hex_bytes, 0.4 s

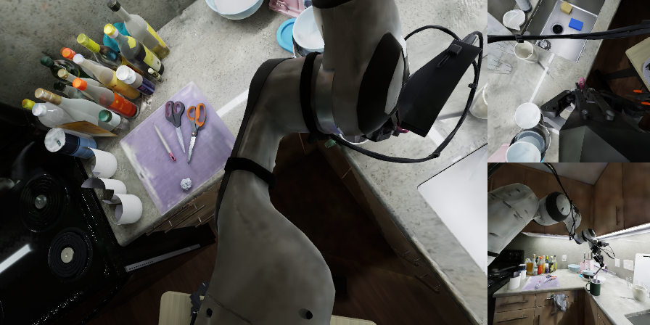R 152 596 151, 34 91 -23, -55 -1 -84, 12. Camera 852, -25 96 15, 97 26 0

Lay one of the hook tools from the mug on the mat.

61B9577347FB734808FFF
